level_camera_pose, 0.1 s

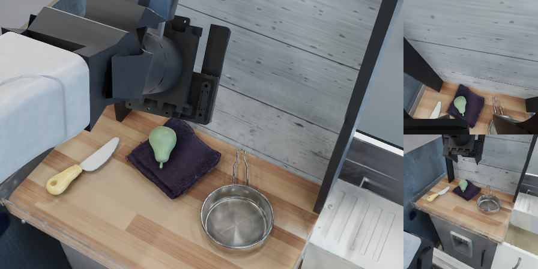R -35 450 409, 22 68 70, 95 -1 -30, 74. Camera 621, 0 78 62, 100 0 0
R491613352522568570595499470074

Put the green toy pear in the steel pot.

R488622355515570570598500480074
